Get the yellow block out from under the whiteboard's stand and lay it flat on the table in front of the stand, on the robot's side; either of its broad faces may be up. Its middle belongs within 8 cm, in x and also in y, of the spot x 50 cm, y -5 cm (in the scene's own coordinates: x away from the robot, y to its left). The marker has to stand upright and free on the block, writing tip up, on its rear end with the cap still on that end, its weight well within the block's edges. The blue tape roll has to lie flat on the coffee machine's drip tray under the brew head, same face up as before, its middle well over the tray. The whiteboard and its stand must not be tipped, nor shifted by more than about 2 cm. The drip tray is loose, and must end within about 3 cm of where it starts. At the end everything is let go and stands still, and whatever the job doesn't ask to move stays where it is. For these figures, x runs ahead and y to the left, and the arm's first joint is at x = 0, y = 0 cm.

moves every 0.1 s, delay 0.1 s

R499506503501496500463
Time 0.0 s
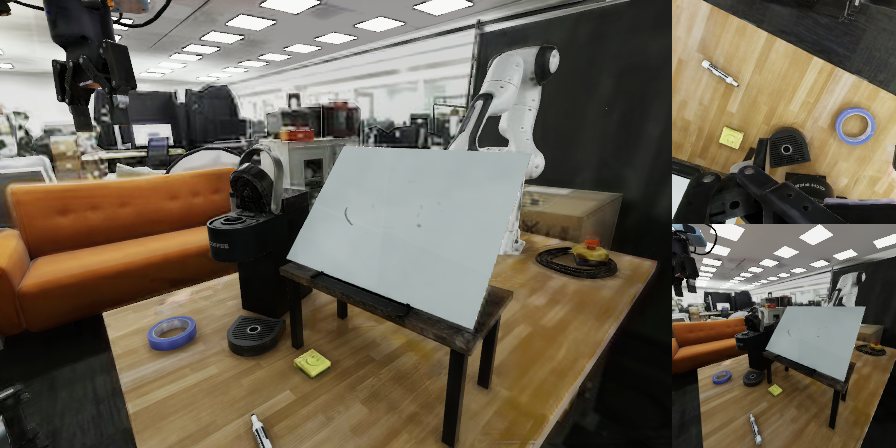C517 R414503375505599489411509544089e362425273

R499512506502492499463
R497524511505485499466
R496533515506479499476
R495539516507475499486
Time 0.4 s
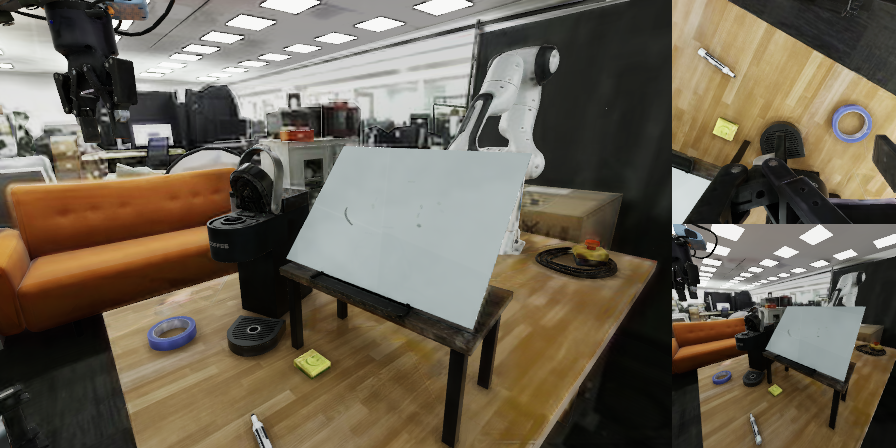C517 R414507378506600493407509537061e362425272

R495541516508473499500
R495541516508473500500
R495541517508473501500
R494541517508473502500
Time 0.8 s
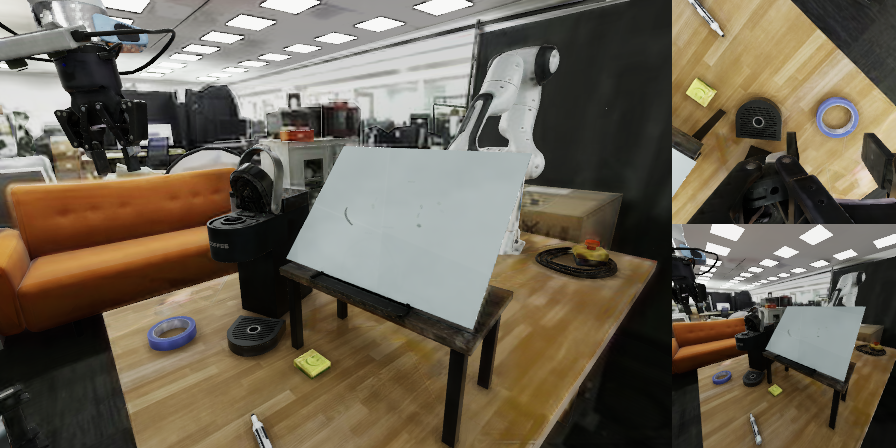C517 R413519383509600502401508513052e364424273

R493541519509473503500
R492543519509473504500
R492544519509473504500
R494533514507480503500
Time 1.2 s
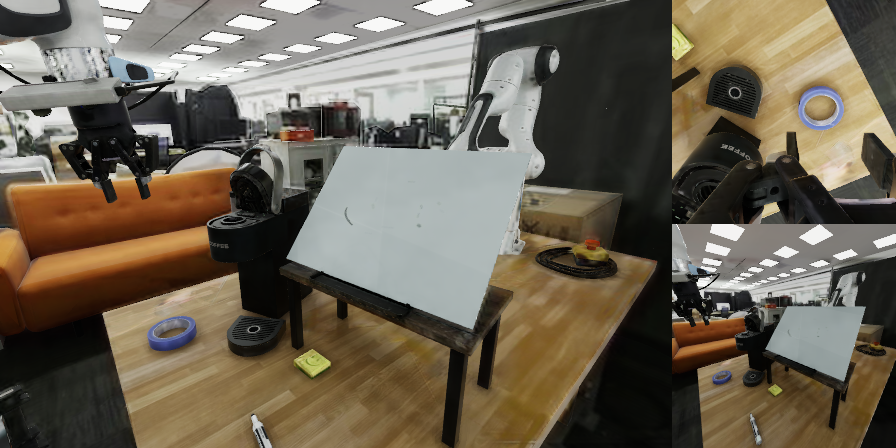C517 R411531388505599512401507487052e368424276

R494534514506482504500
R493535516507482504500
R493533515507484504500
R493539515507484504500
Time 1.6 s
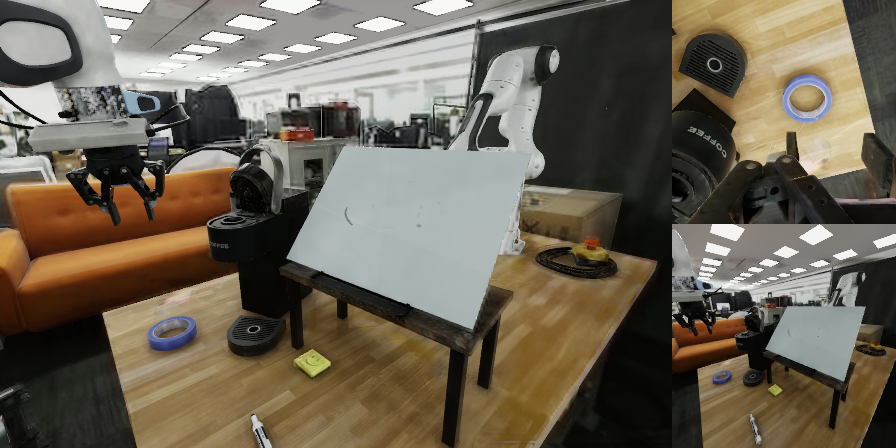C517 R409542392499598519405505469052e373423282

R493542515507485505500
R494537514506487504500
R495538513506489503500
R495540513506490503500
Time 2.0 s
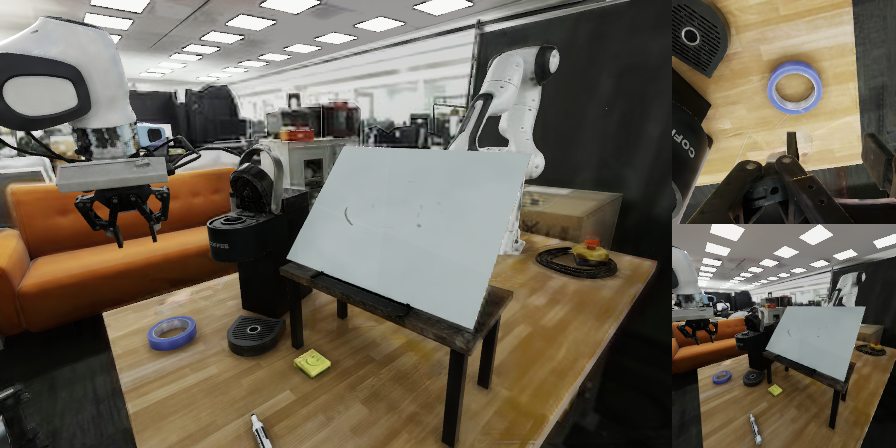C517 R406553395491596525410503456052e378423291

R494541513506491503500
R496542513506492503500
R497541515506494503500
R498540517506495503500
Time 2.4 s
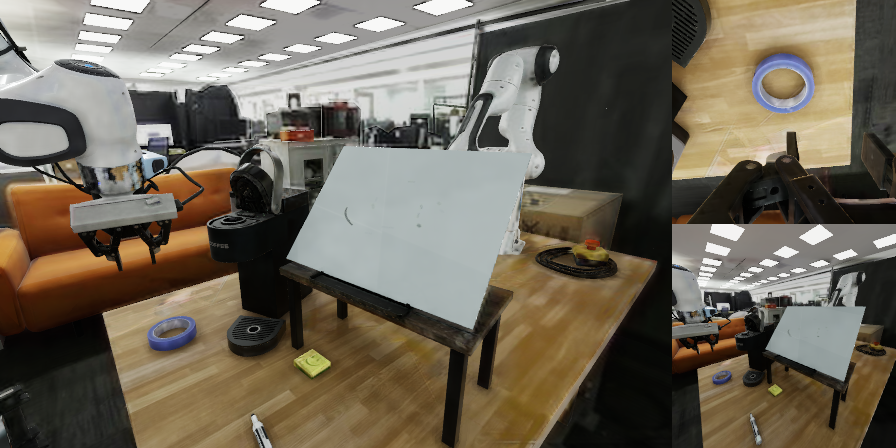C517 R403565396484594529414501450052e379425303

R498542518506497503500
R497545518507497503500
R495548518507498503500
R495550518507498503500
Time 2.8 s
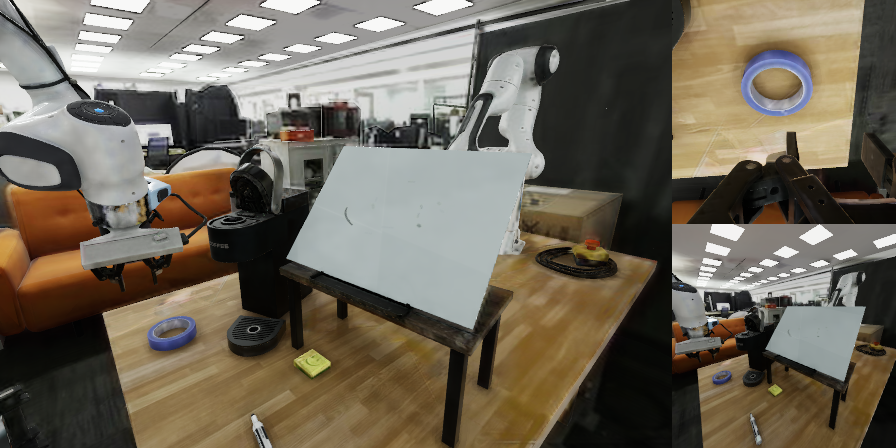C517 R401577398479591535415500448052e380429316

R497543518506498503500
R498541520505498503500
R498536521505498503500
R498532521505499503500
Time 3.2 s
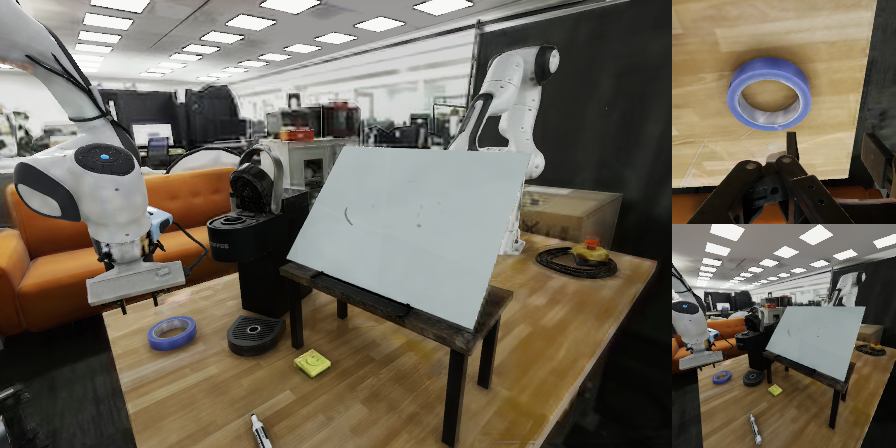C517 R398590400476590537415499447052e381435329

R498528519505499503500
R499522516505499502500
R500517516504499501500
R501513515503500500500
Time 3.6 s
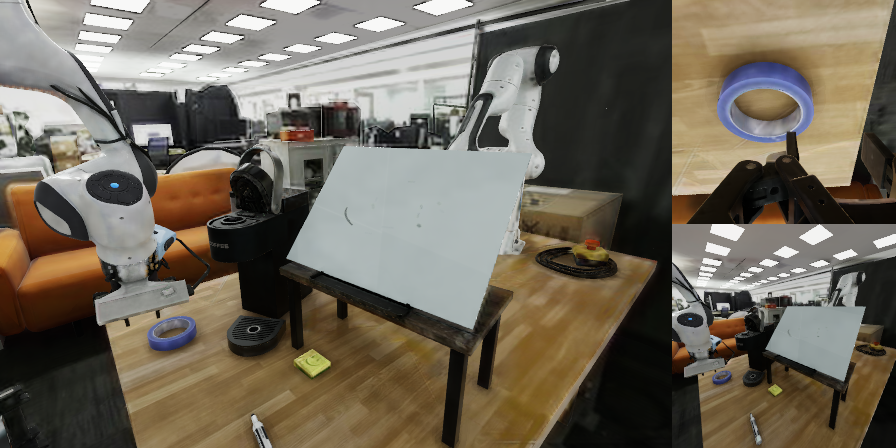C517 R396598403473588539416499446052e383441337

R500511515503500500500
R500510514503500500500
R500509513
R500509513
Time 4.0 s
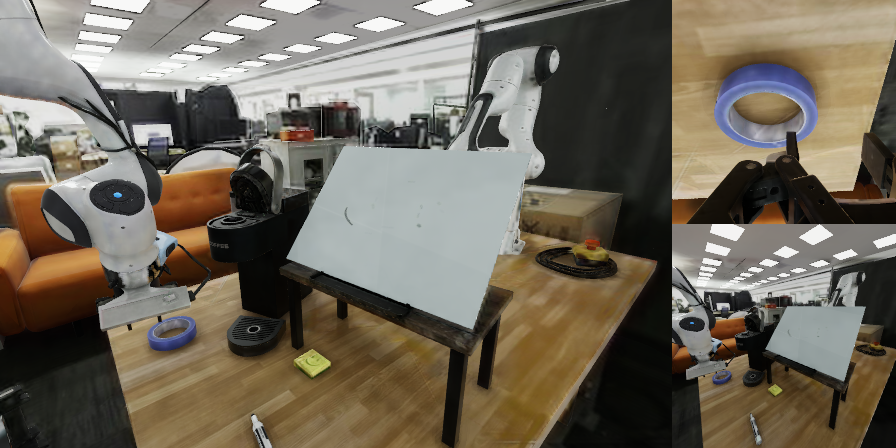C517 R395601404473588540416499446052e383443340

R500509512
R501506511
R501504509
R502502509
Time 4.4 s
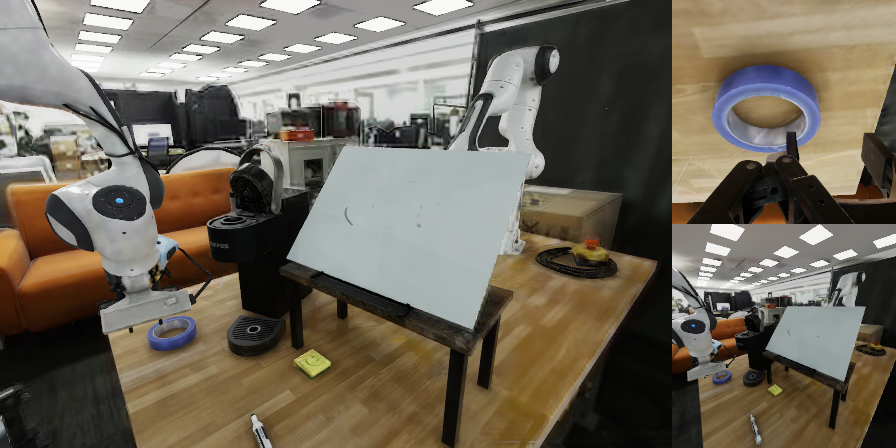C517 R395603406473588540416499446052e383445342

R502501508
R501500508
R501500508
R501500508
R501500508
R501500508
R501500506
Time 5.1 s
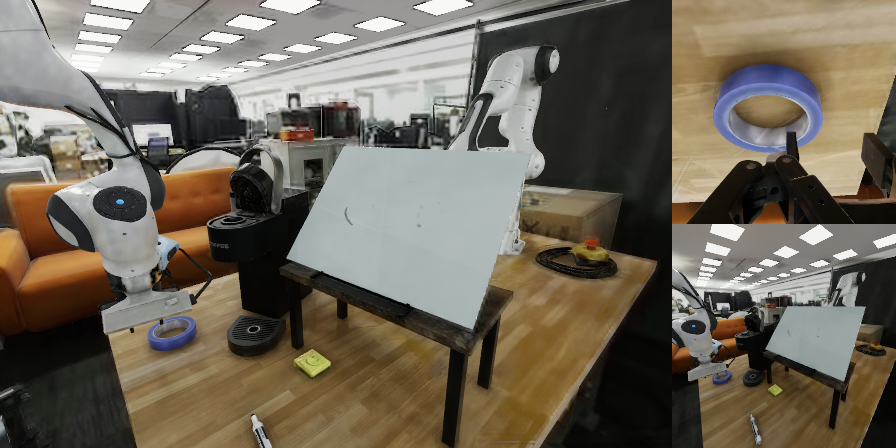C517 R395604406473588540416499446052e383446342

R502500504
R502500502
hold
hold
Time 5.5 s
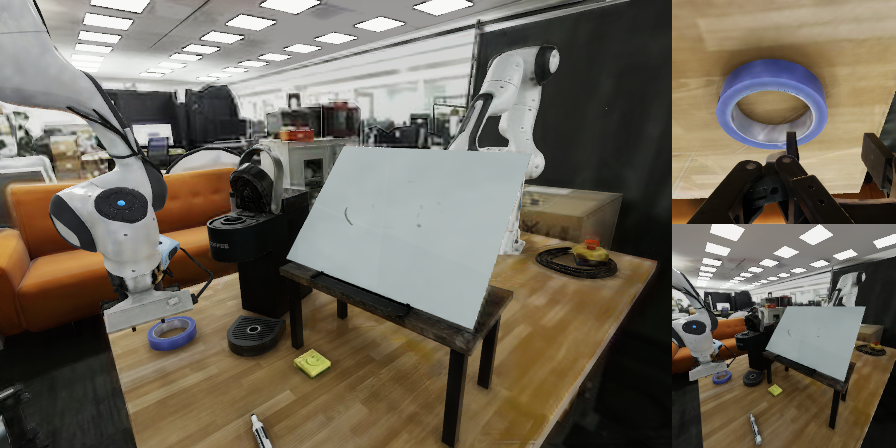C517 R395604408474587541416500446052e383446343

hold
hold
hold
hold
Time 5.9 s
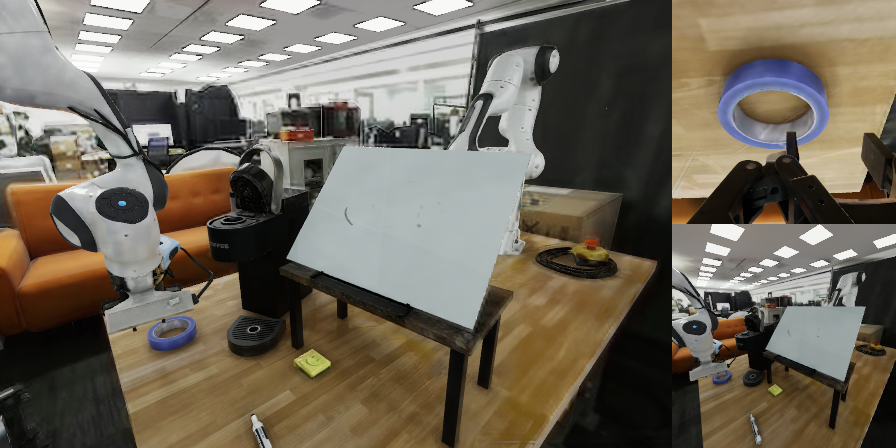C517 R396604408473587541416500446052e384446343

R496510504
R493519508
R493520507
R494524508
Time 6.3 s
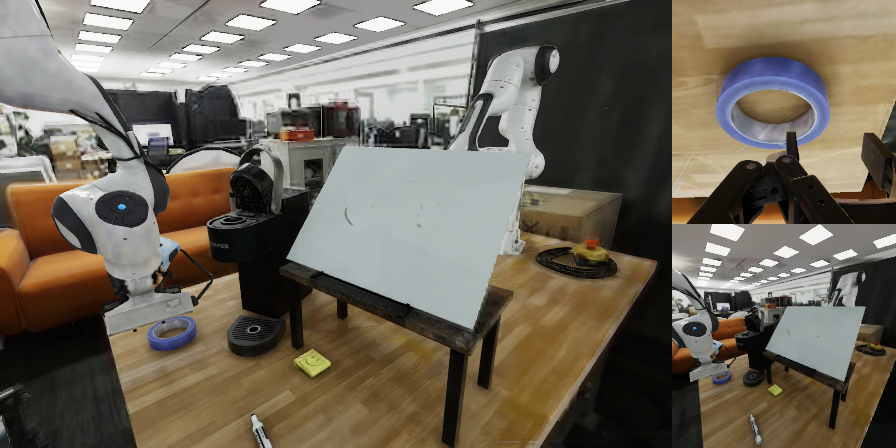C517 R394605409473587542416500446052e384448344

R495523508
R495521509e487519517
R495519508e484517516
R496514505
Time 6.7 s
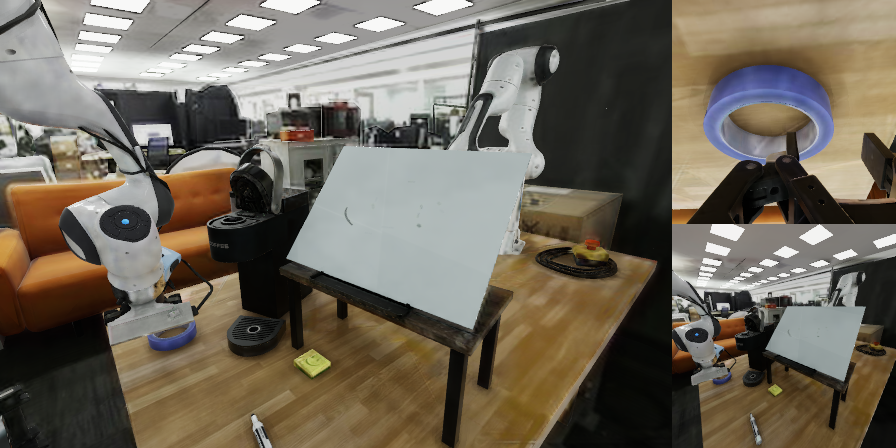C517 R393611411472586542416499446052e384452349

R497511505
R498509504
R499509505
R500509504e482509508
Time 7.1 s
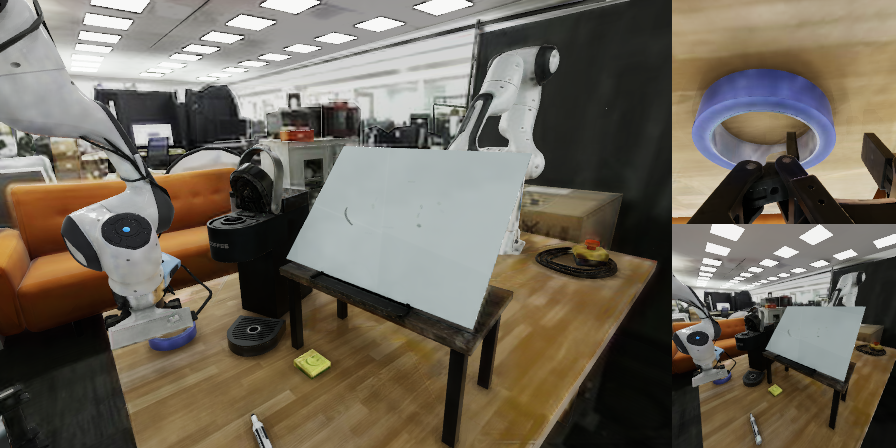C517 R391615412472586542416499446052e382455351

R499510504e480510509
R499509503
R498506502
R499504501
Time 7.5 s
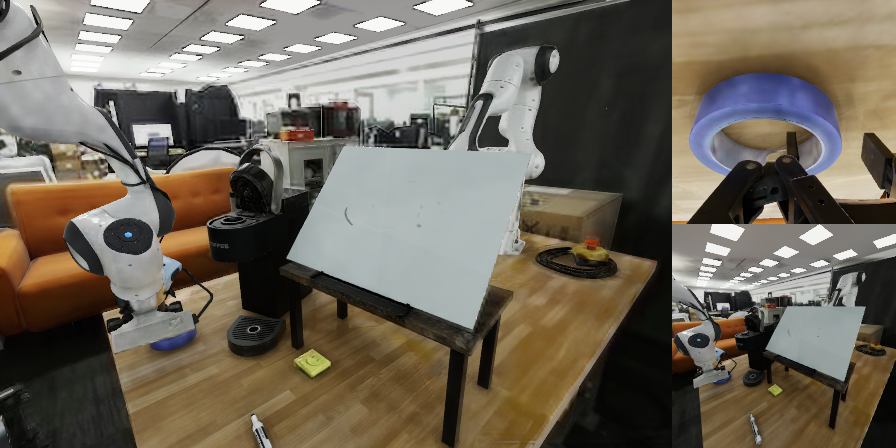C517 R391617413472586542416500446052e380458353

hold
hold
hold
hold
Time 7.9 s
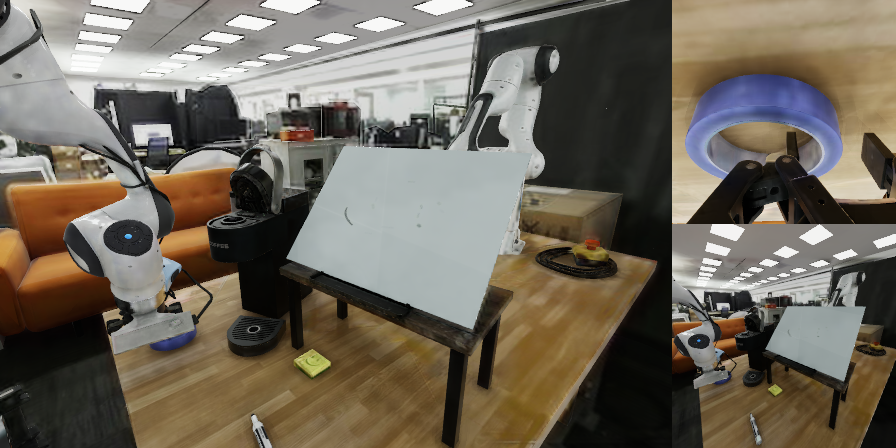C517 R391618414472586542416500446052e379458354

hold
hold
hold
hold
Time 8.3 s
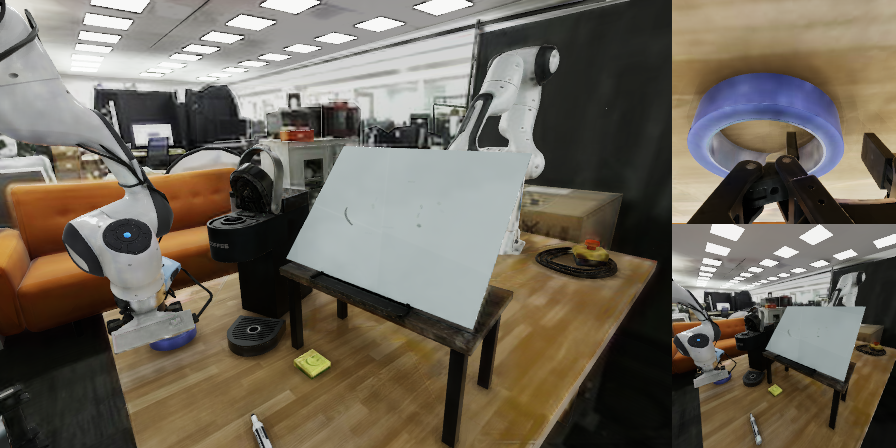C517 R391618414473587542416501445052e377458354

hold
hold
R501499500500500501460
R500499500500500501460
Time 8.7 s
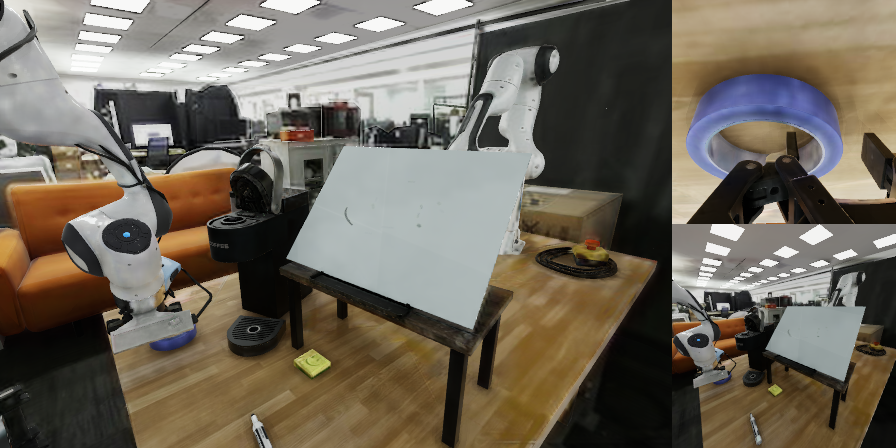C517 R391618414473587542416500446051e377459354

R500499500500500500460
R500499500500499500462
R500499500500499500472
R500499500500499500482
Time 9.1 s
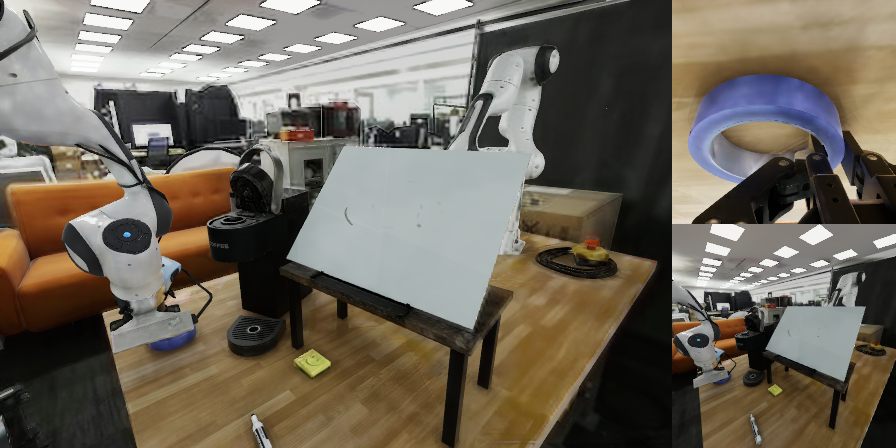C517 R391618414473587542416500446018e377458354

R500500500500499500484
R500500500500499500484
R500499500500499500484
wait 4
R500491500
R500483500500500500490
R501467499500502500490
R503452498500504500490
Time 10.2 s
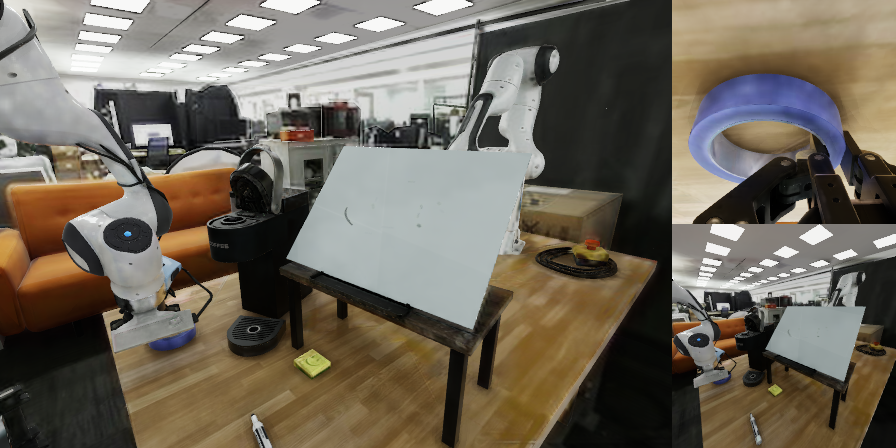C517 R391617414473587542416500446017e377457353

R517447489500509500490
R530447480500514500490
R541460474500517500490
R546473472500518501490
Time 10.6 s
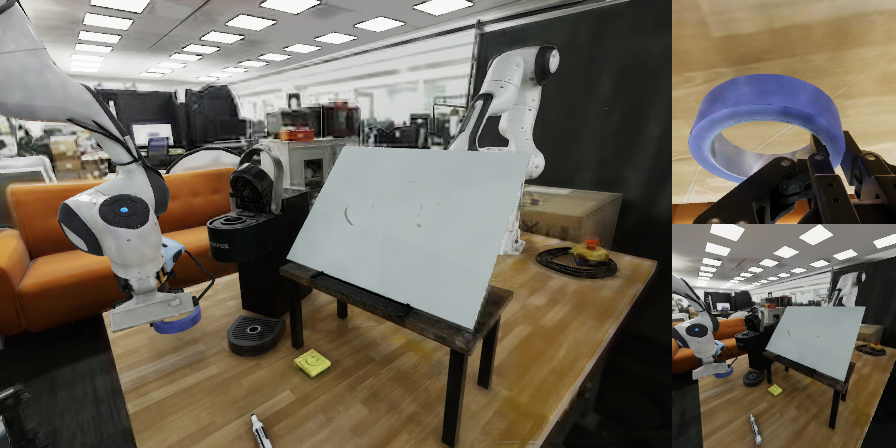C517 R397606415478587544411500454016e377451348

R545483474500518501490
R545491481500518501490e510492491
R544494488500518501490e509497496
R541495494500517501490
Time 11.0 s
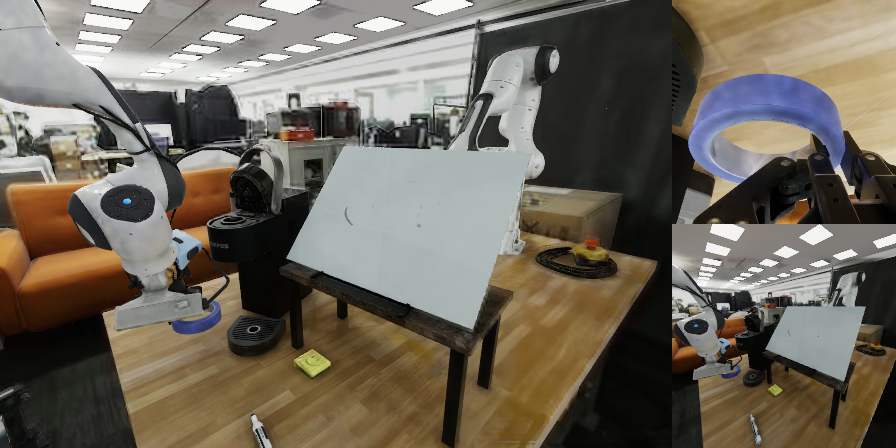C517 R412602409486587547405500470016e381447344

R541498501501516501490
R544501507501516500490
R546504511501516500490
R545509512500515500490
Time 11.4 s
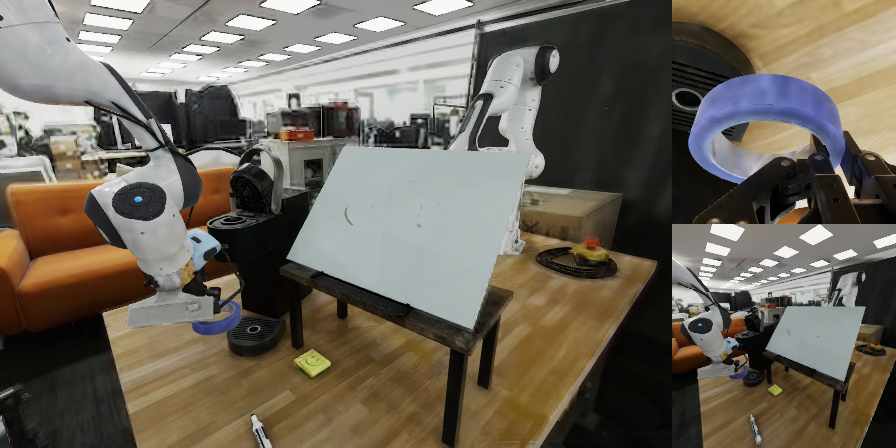C517 R424601408492587549401500485016e384447344

R541512512500513500490
R536513511499511499490
R528512509499509499490
R520514507499507499490
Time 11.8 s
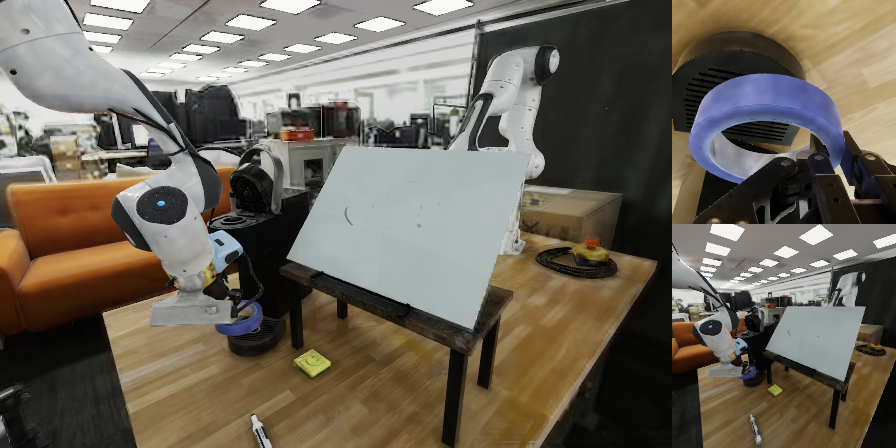C517 R434603411497586550400499496016e387451347

R514514506499505499490
R511514505499504499490
R510514504499504499490
R509511503500503499490
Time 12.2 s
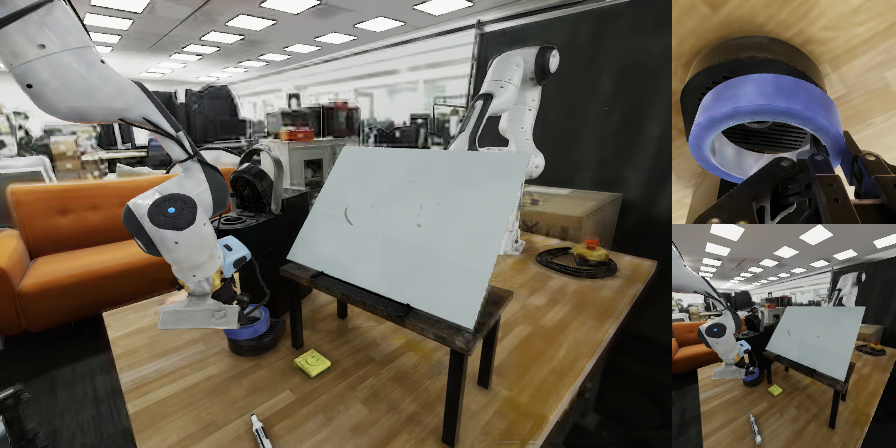C517 R437606413498587550400499498016e388455350

R508510503500503499490
R507510503
R507510504
R506508503
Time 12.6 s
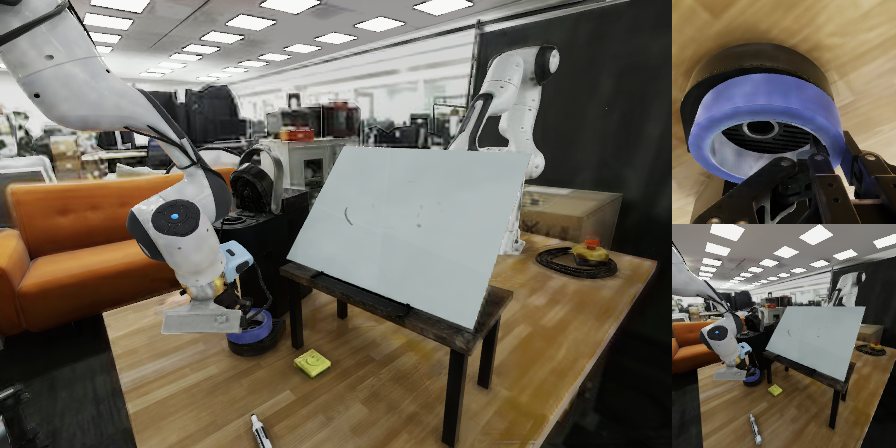C517 R438609414499587549400499500016e388458352

R505506503
R505503502
R504502501
R504502501
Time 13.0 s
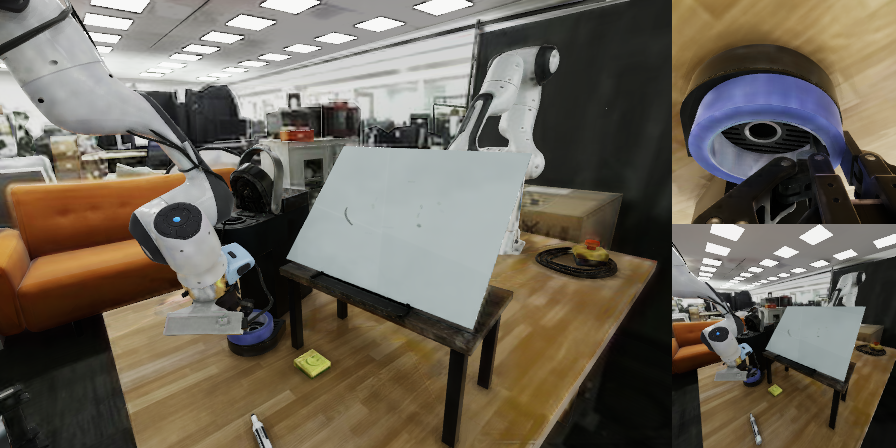C517 R439610414499587549400499500016e388459353

R504502500
R504502500
R504502500
R504502500
R504502500
R503502500
R502502500
R501502499
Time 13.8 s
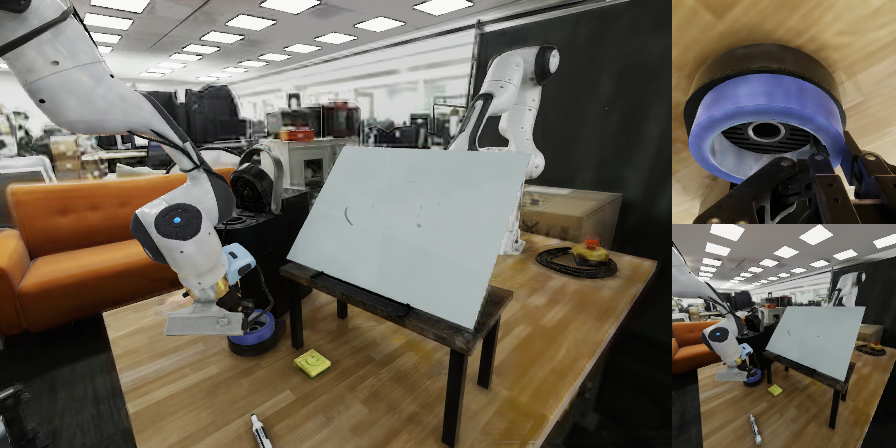C517 R440610414500587550400499502016e389459353

R501502499
R500502499
R500502499
R500502499
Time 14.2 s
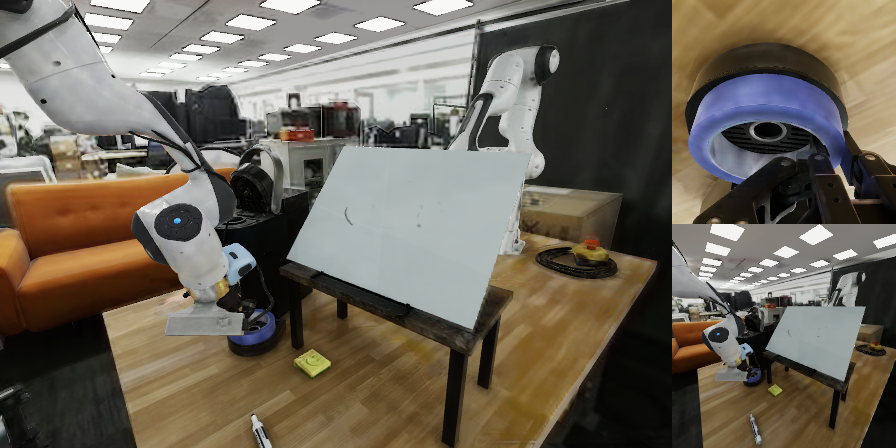C517 R440610415500587550400499502016e389459353

R500502499499499499530
R500502499499499499530
R500502499499499499530
R500501499500499499520
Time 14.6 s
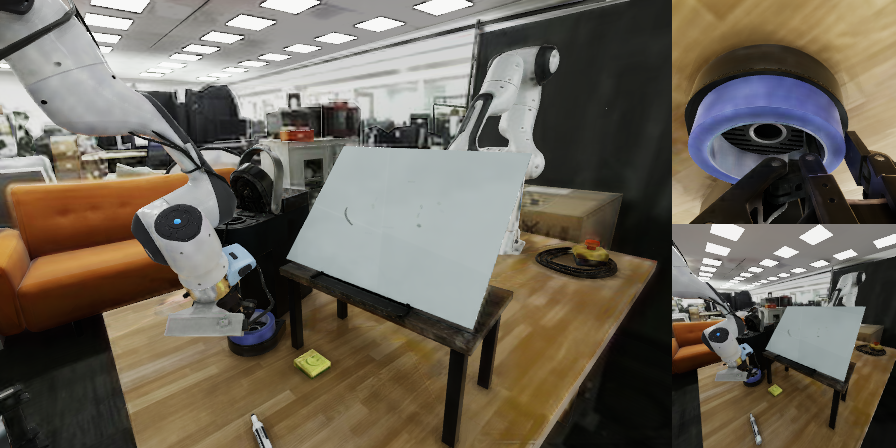C517 R440611414500587550400499502031e389459353

R500499500500499499510
R500498500
R500497500
R500497500
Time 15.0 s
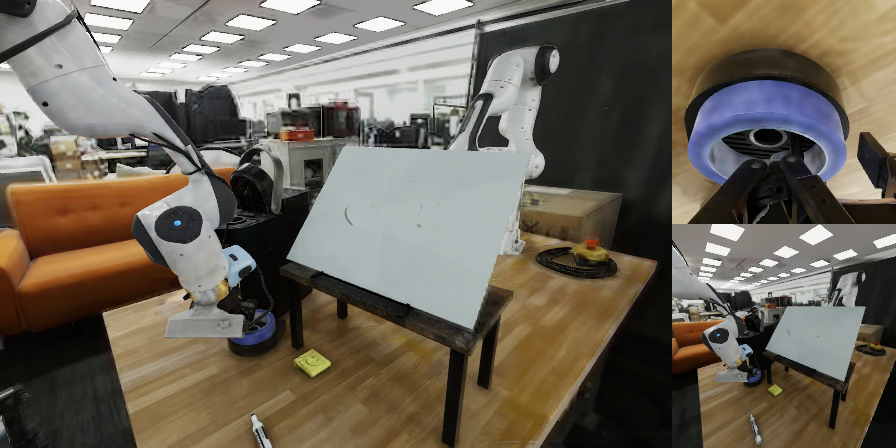C517 R440611414500587549400500501046e389459353

R500497500
R499497500
R499497500
R499497500
R499497500
R498491499
R498485497
R495472493
R492460489
R488458474500504501500
R484461461500508502500
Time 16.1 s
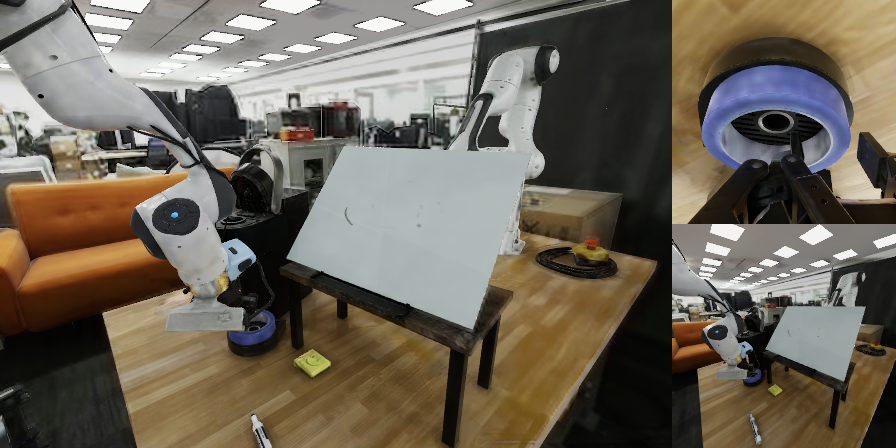C517 R441607414503587550400502502046e389456351

R482468457500508502500
R494473457500510502540
R507475459501512502540
R517476463501513501540
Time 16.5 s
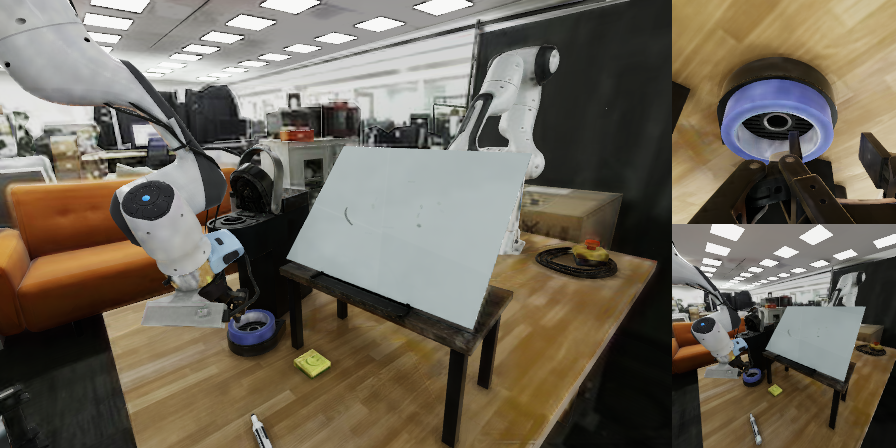C517 R441599404507587549401501512053e388448344

R525478465502514501531
R529480467502515501521
R530482469502515502512
R533487471501517502500
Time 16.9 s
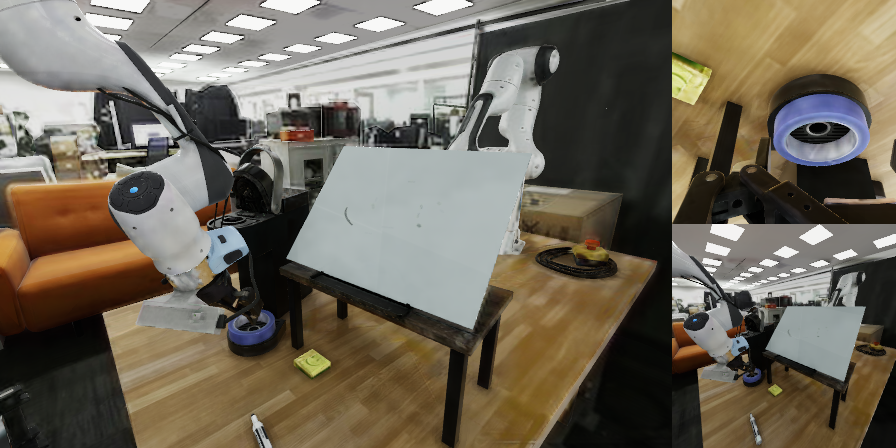C517 R450595395514587547403502525088e390445340

R535491473501518503500
R532495477501518503500
R535500480501519503500
R539505483500520503500
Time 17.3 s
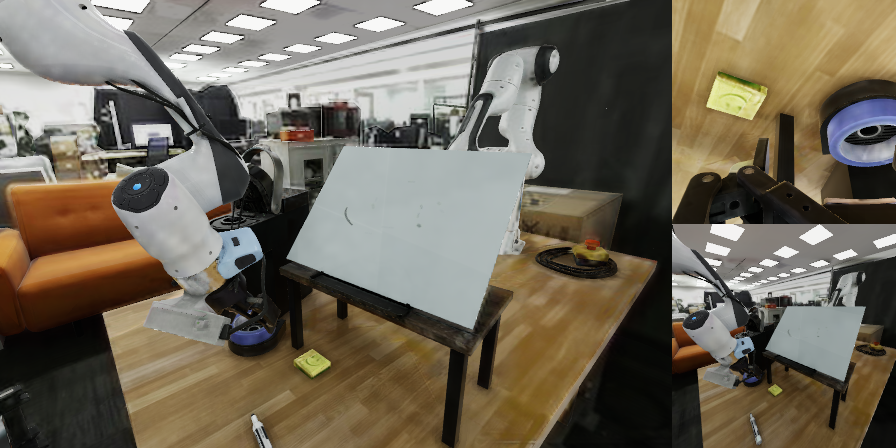C517 R461593387521587545408502540089e393444338

R538508486499518502500
R536516491499516502500
R531520496499513502500
R526522499499512502500
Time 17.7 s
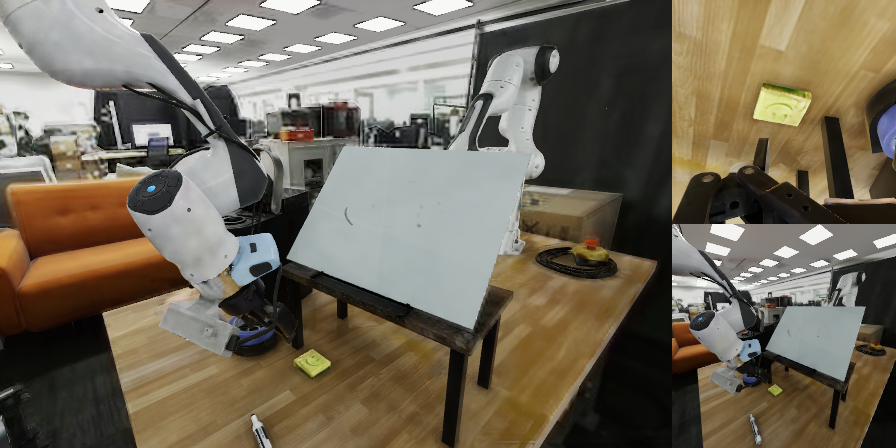C517 R471594382527587541416501554089e397447339

R523521500499510502500
R517516501499508501500
R512514503499506501500e501517515
R509512504500504501500
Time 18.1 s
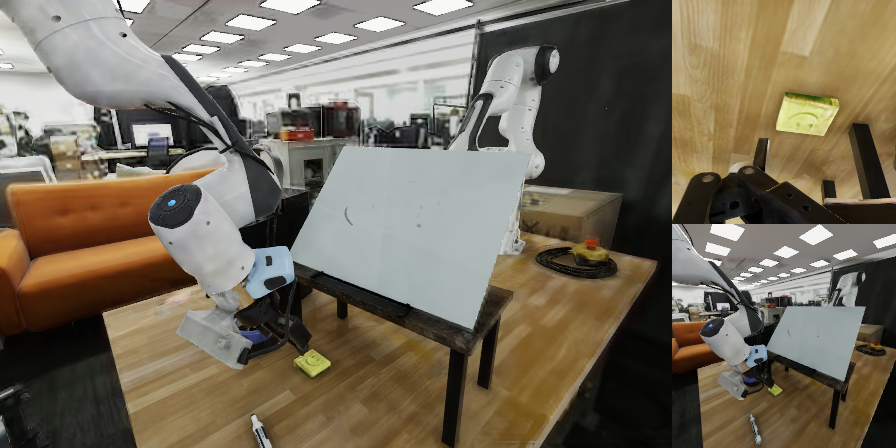C517 R477600382529588538419501559089e400452344

R507511505500504501500
R506510505500503501500
R506510506
R505509506
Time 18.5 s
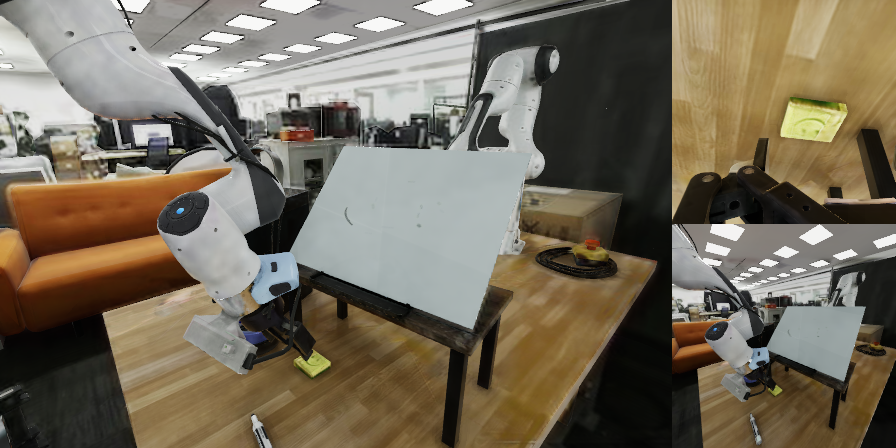C517 R478603382529588537420501560089e401455346

R504508506
R503505505
R501503504502502501500
R501502504502502501500
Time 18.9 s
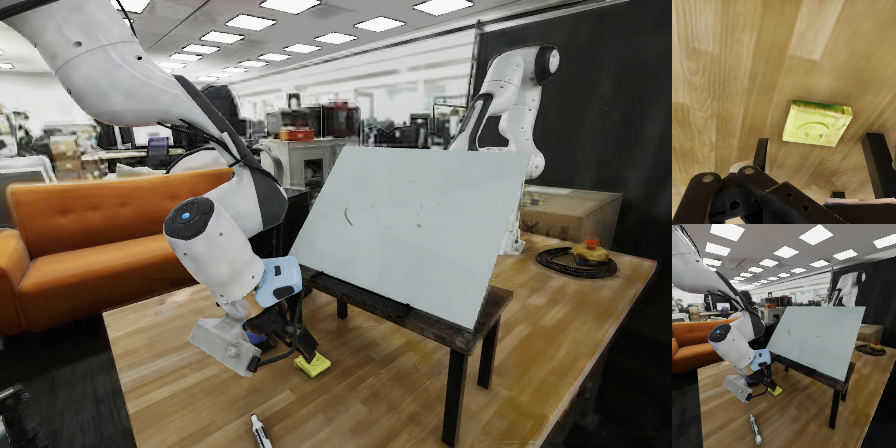C517 R479605383529588536420502561089e401457348

R500501503
R500500504
R500500504
R500500504
R500500504
R500500504
R500500503
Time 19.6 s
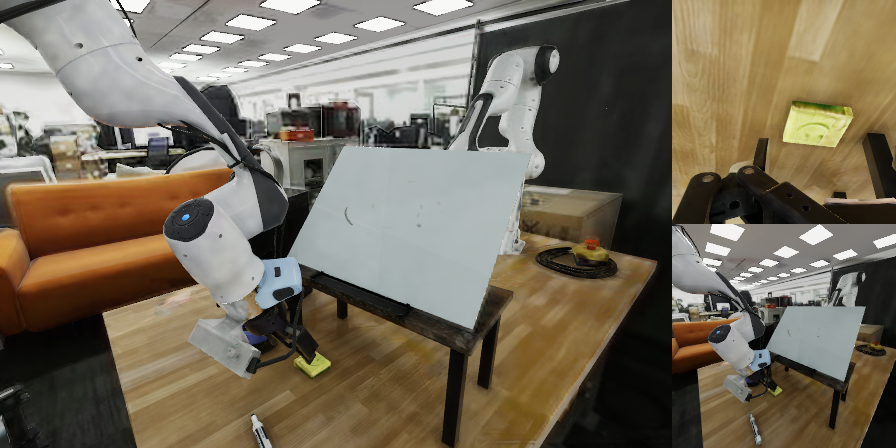C517 R479605383530588537421501561089e401458348

R501500502
hold
hold
hold
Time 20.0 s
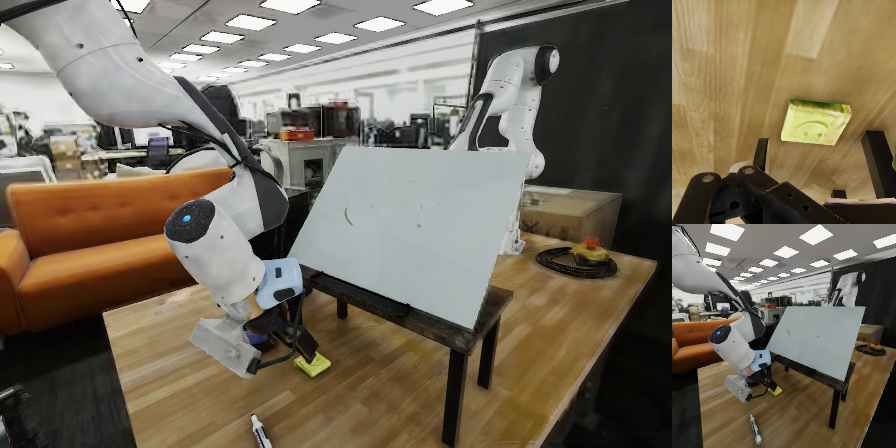C517 R480605384529588538421500562089e401458348

hold
hold
hold
hold
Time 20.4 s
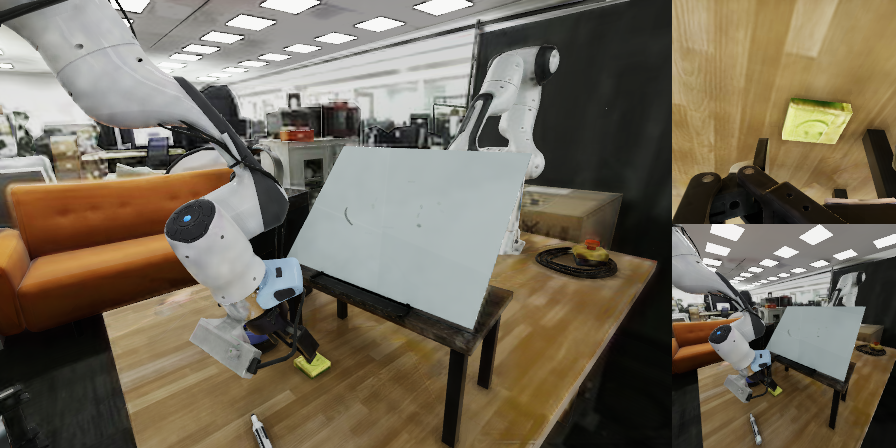C517 R480605384530588538422500562089e401458348

hold
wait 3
R503510503500501500500
R506519507
R506519507
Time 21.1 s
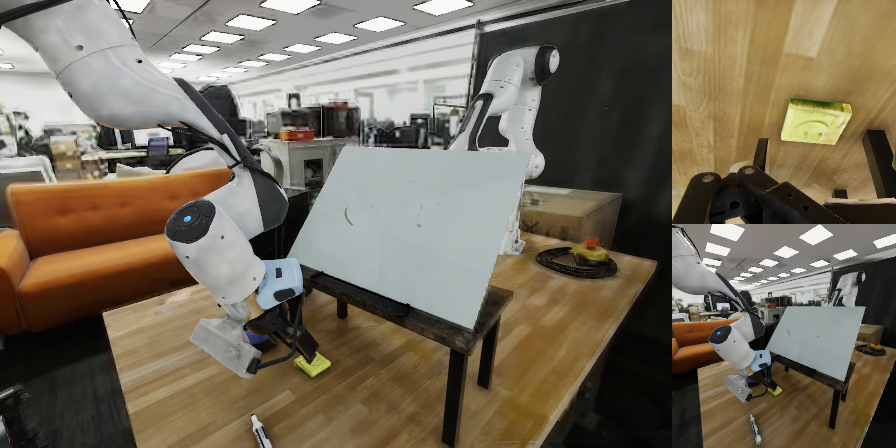C517 R480606384529588538422500562089e400459349

R508523508499502500500
R508522508
R508521509
R507519509500503500500
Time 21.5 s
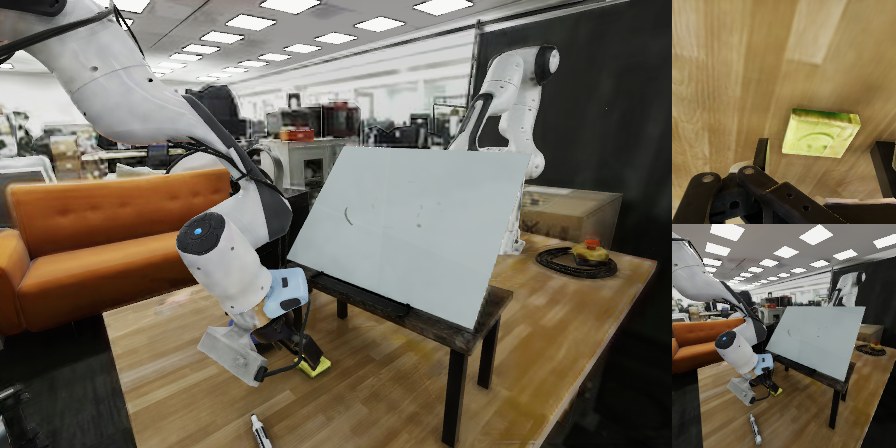C517 R481610386529588537422500562089e401464352

R505514507
R505511506
R505510505
R505509505
